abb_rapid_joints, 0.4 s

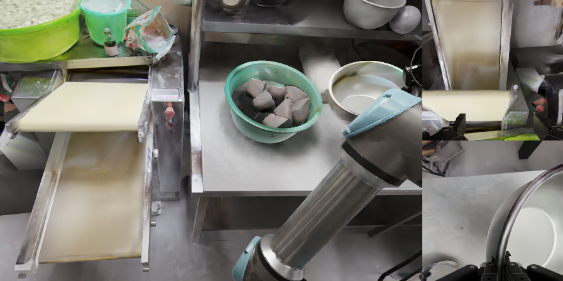R joints 42 -57 50 -82 -88 -41, 586 -742 316, 2 4 -100, 11 99 5, 8. L joints 72 -126 111 -102 -81 -16, 375 365 435, 48 1 -88, -1 100 1, 87. Camera 1 -3 875, 57 -13 -81, -8 -99 11
T_ROB_R: MoveAbsJ [42.2,-56.8,49.7,-81.9,-87.6,-41.3], vmax, fine, tool0;
T_ROB_R: g_MoveTo 7.7;
T_ROB_L: MoveAbsJ [71.6,-126.0,111.2,-102.1,-80.7,-16.3], vmax, fine, tool0;
T_ROB_L: g_MoveTo 87.4;

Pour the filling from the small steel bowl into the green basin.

T_ROB_R: MoveAbsJ [32.6,-48.1,52.7,-82.5,-78.1,-44.9], vmax, fine, tool0;
T_ROB_R: g_MoveTo 0.4;
T_ROB_L: g_MoveTo 87.5;
